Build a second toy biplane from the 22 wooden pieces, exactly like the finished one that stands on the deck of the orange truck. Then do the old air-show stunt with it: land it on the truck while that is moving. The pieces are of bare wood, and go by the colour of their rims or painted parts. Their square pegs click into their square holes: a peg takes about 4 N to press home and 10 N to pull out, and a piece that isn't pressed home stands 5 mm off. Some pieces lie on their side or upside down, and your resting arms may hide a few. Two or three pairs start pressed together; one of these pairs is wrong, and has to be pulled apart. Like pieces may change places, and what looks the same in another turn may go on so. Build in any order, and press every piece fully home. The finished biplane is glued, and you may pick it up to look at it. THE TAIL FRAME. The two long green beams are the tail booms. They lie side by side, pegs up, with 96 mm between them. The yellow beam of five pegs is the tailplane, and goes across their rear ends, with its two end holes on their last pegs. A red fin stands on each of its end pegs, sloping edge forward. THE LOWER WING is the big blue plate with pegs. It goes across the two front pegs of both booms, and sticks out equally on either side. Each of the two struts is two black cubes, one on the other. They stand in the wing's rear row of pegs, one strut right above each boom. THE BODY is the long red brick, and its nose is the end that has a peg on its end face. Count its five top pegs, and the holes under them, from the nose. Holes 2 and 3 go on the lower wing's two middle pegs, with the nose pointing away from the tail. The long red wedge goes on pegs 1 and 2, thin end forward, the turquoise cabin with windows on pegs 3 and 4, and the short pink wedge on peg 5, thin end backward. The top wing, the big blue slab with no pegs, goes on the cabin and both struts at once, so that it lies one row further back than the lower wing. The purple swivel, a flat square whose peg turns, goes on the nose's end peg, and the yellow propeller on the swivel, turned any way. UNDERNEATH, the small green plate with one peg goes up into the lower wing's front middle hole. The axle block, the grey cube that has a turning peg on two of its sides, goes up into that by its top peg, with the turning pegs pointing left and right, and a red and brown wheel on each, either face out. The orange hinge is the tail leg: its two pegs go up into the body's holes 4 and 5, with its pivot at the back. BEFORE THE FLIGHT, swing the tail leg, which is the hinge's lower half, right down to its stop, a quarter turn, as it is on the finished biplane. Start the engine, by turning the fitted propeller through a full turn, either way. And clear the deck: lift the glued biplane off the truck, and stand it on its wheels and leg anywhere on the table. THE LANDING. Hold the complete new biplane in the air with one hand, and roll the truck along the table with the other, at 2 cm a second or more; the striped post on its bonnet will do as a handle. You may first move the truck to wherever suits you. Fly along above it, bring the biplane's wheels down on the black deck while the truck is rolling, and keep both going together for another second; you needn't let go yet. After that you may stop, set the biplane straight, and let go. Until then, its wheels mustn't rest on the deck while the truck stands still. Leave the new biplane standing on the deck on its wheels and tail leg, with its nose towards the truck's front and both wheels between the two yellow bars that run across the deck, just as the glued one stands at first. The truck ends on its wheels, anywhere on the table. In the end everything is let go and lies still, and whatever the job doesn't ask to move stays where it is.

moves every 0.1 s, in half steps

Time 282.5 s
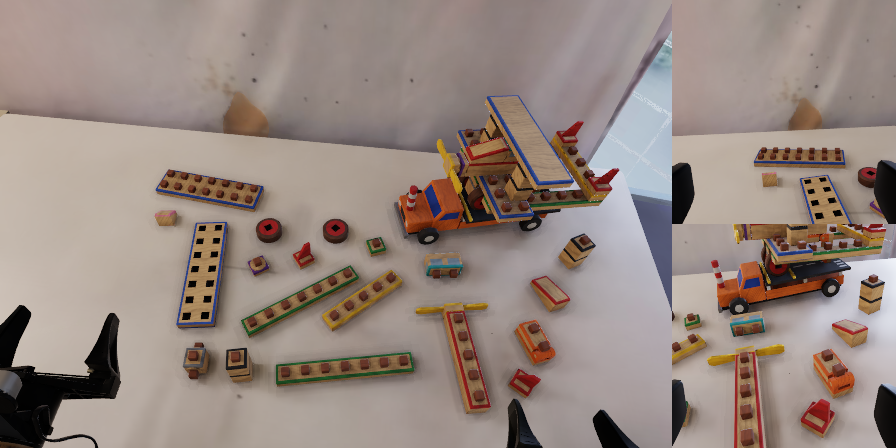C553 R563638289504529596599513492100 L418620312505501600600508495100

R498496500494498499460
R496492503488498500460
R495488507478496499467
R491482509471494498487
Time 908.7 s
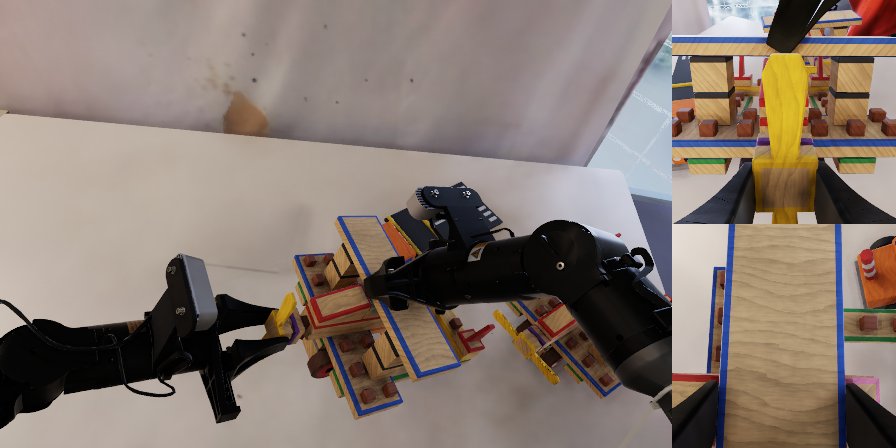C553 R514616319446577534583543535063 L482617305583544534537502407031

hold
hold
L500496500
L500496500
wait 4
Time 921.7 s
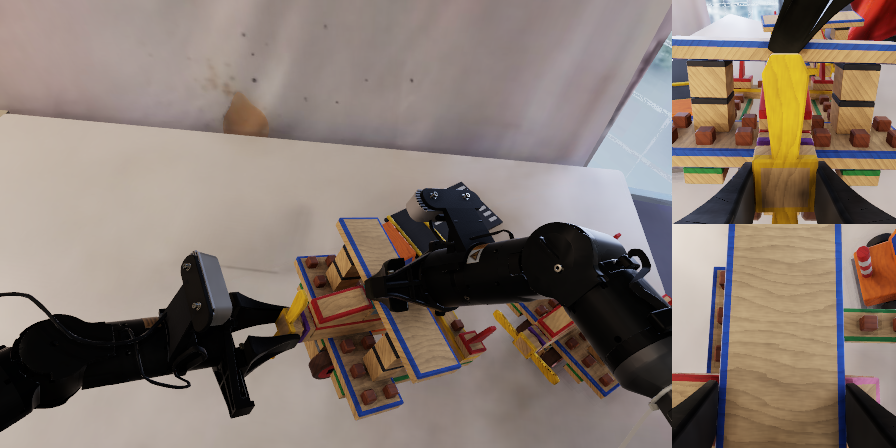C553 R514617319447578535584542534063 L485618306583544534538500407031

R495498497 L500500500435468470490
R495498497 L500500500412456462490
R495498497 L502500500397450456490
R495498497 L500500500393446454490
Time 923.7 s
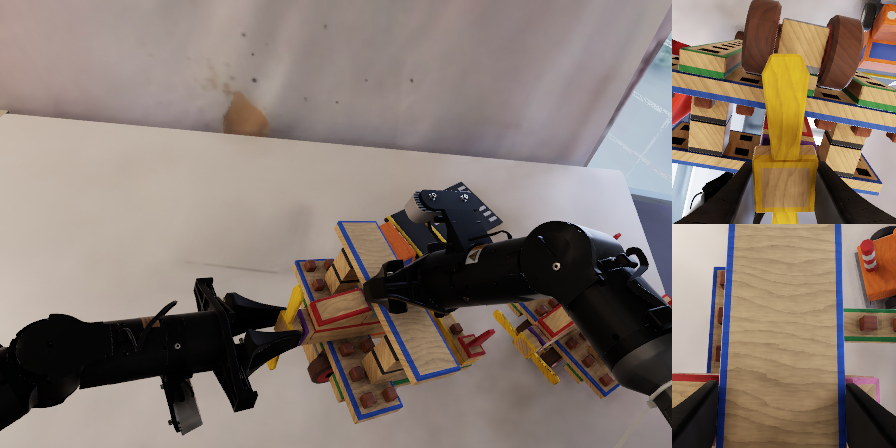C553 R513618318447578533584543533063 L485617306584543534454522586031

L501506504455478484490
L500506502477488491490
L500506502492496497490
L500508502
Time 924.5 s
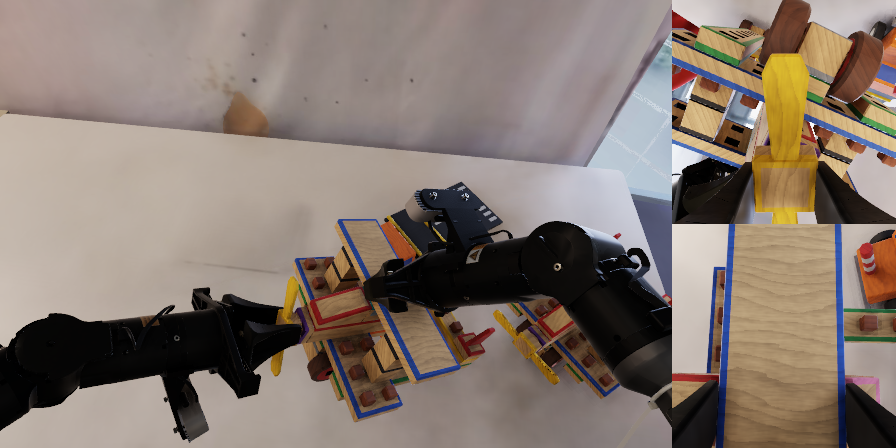C553 R513617319447578534584543534063 L485617307584542535449536578031

L500508500
L500506500
L500506500
L500504500
L500504500498500502526
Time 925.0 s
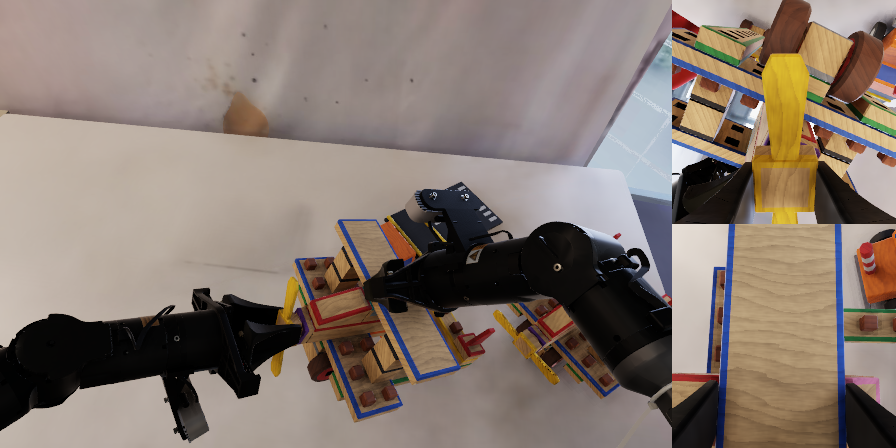C553 R513617319447578533584543534063 L485617307584542535449537578033

L500502500500500502526
L500500500500500500521
hold
hold
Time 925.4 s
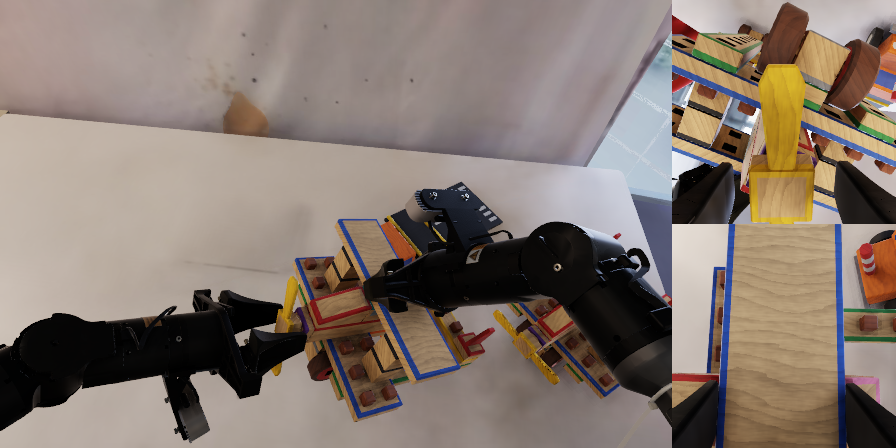C553 R513617319447578534584543534063 L485618307583544534449537578055

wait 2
L491492495
L485488492
L481486491
L486492488
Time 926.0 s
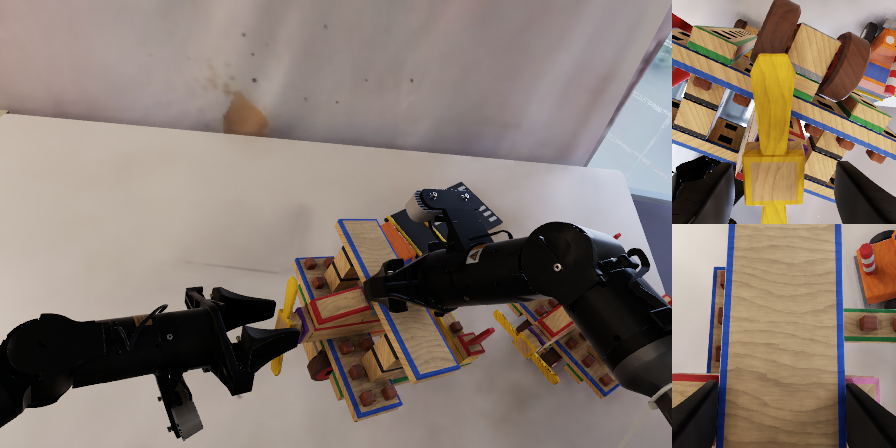C553 R513617319447578534584543534063 L483617307583543536448536577055

L488494487
L486492488
L484490486
L486490484
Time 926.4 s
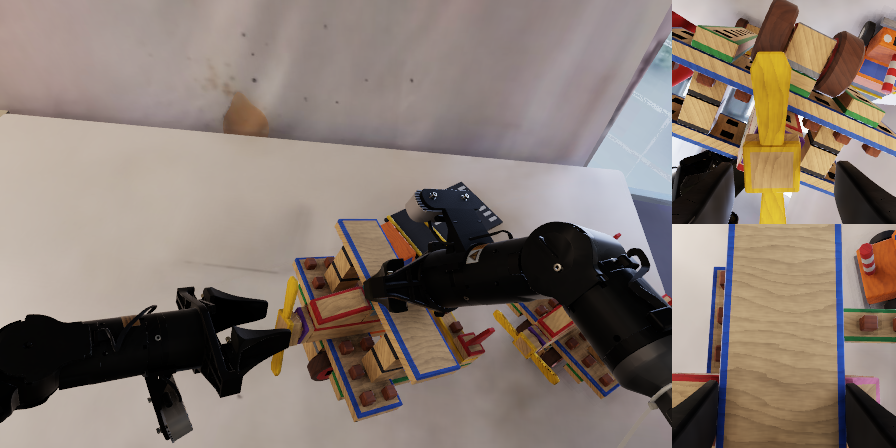C553 R513617319447578534584543534063 L481616307583542536448536577055

L488492484
L492494487514510510500
L497496490531516518500
L499496492563532530500
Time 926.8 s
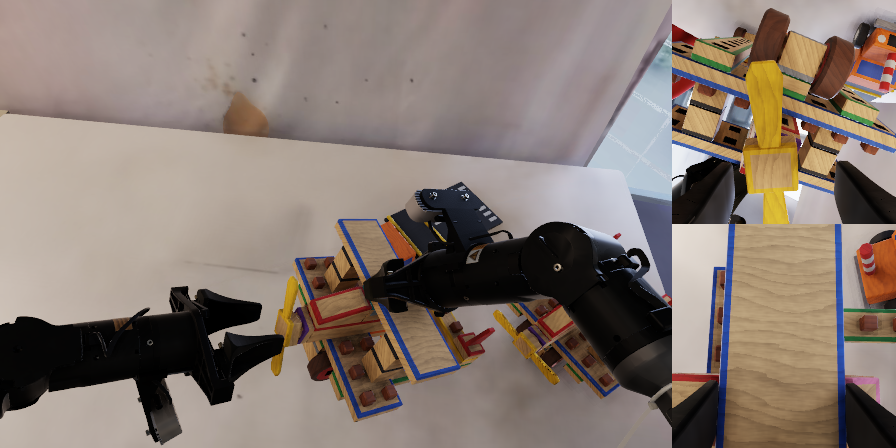C553 R513617319447578534584543534063 L479616306583544535451527583055

L501490494588544536500
L501488496602552540500
L503488495607554542500
L501488496609554544500
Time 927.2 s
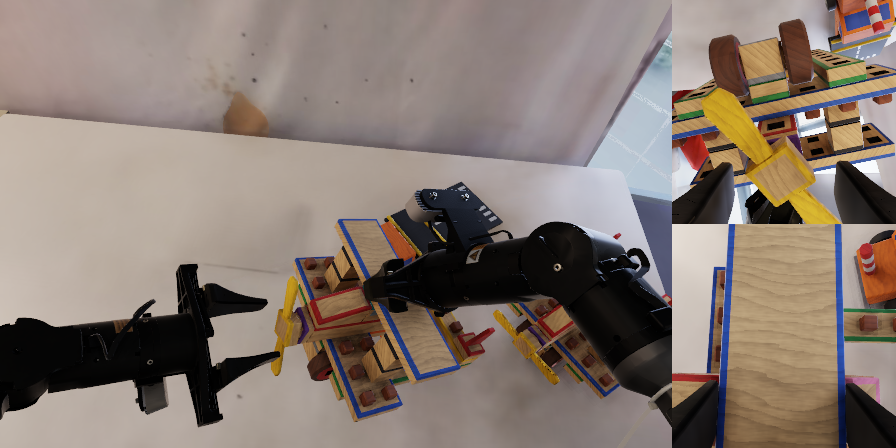C553 R513617319447578534584543534063 L479616305583544534476472593055

L501488496609554544500
L502488498609554544500
L502490498611554543500
L502490498611554543500
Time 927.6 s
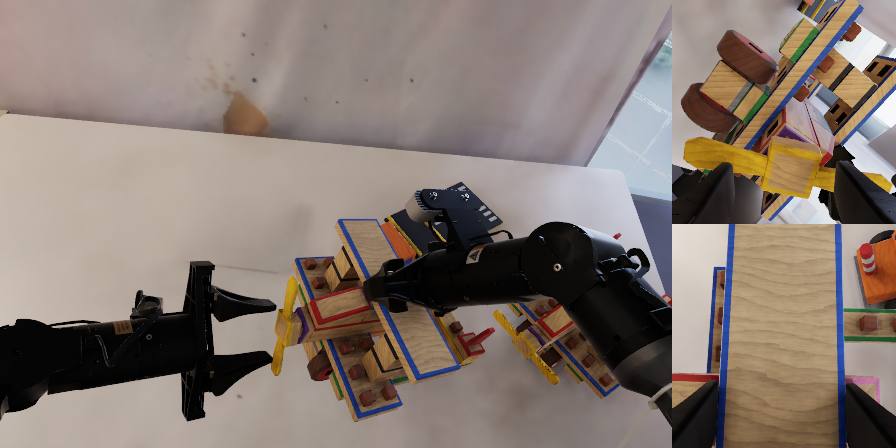C553 R513617319447578534584543534063 L479616305583544534515424563055

L500490498611554543500
L500490498609554544500
L502492498609554544500
L502492498607554542500
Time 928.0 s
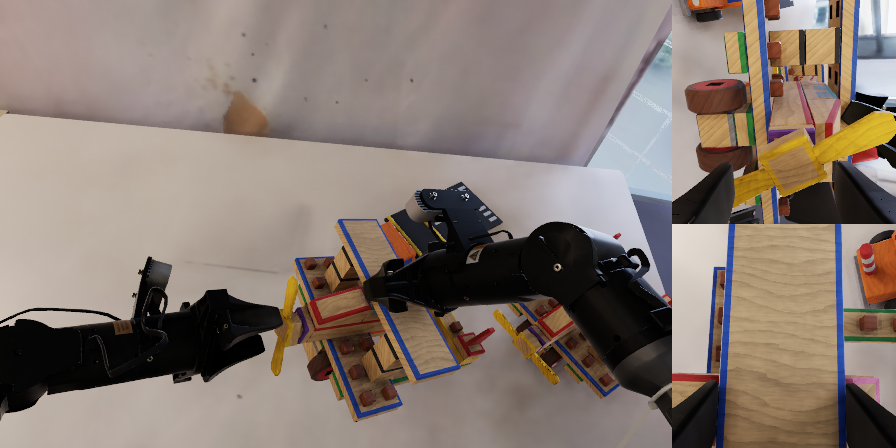C553 R513617319447578534584543534063 L479616305583544534546411502055

L500492498609554542500
L502492498607554542500
L501494496607552542500
L501496496590544536500
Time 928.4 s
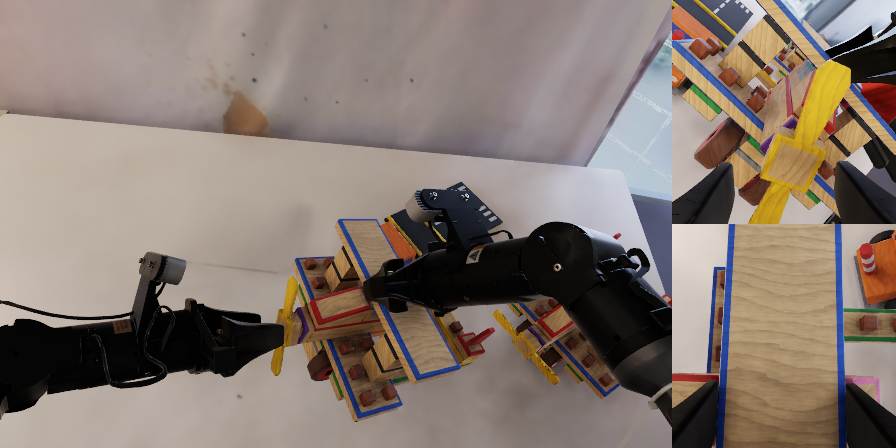C553 R513617319447578534584543534063 L479615305583543534555441441055

L499496496573536528500
L499494496543522516500
L501494496521512507500
L501494496508504501500
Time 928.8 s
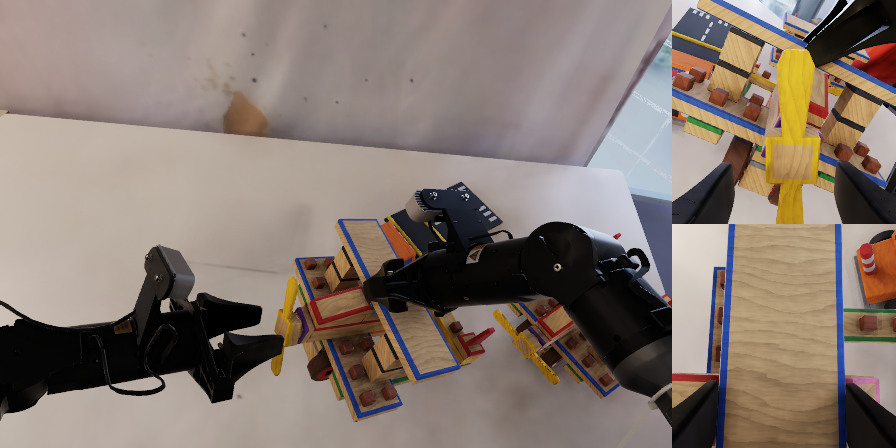C553 R513617319447578534584543534063 L479615305583544534551462423055

L500494498
L500494498
L501494496
L501494496
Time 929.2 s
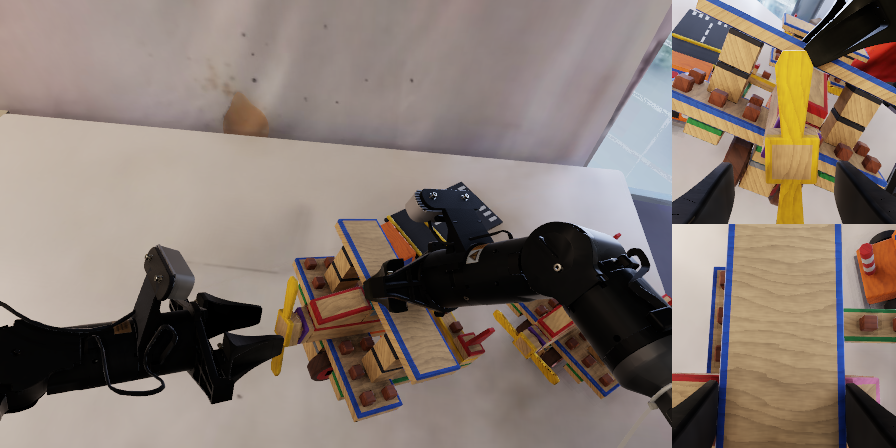C553 R513617319447578534584543534063 L479615305583544534551463422055

L500496498
hold
hold
hold
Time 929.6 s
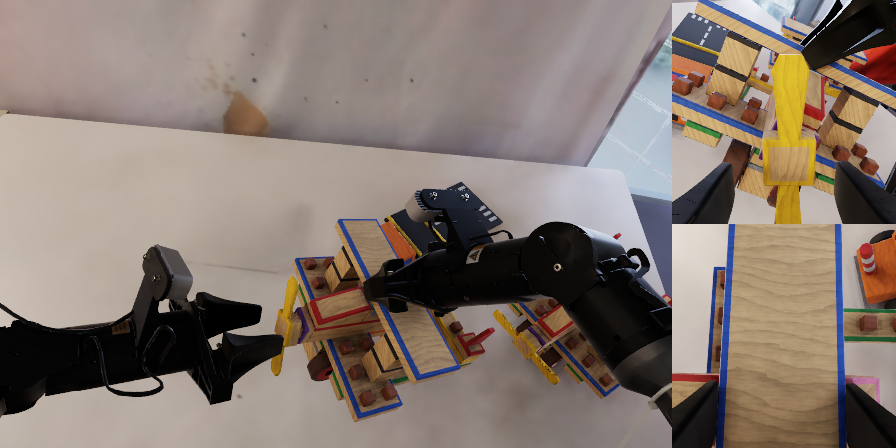C553 R513617319447578534584543534063 L479615304584543534551463422055

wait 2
L500500500500500500494
L500500500500500500494
L506502499502502500500
L512502498502504502500
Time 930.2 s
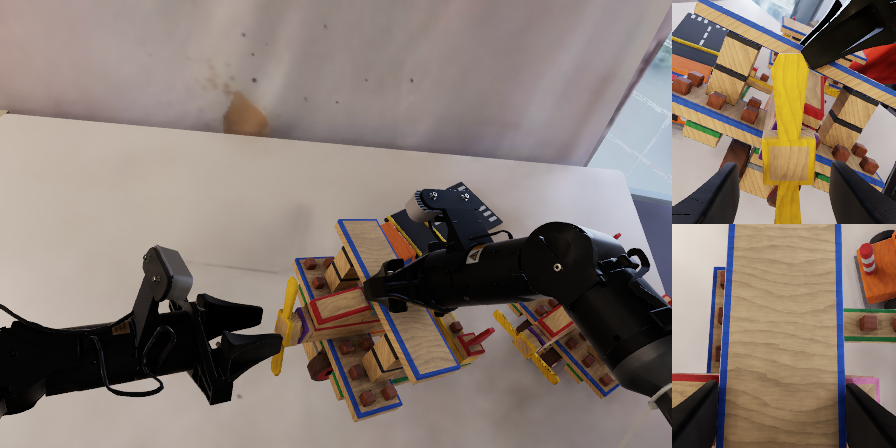C553 R513617319447578534584543534063 L480615304584542534550463422050

L516504502
L519508505
L520506511
L520506513
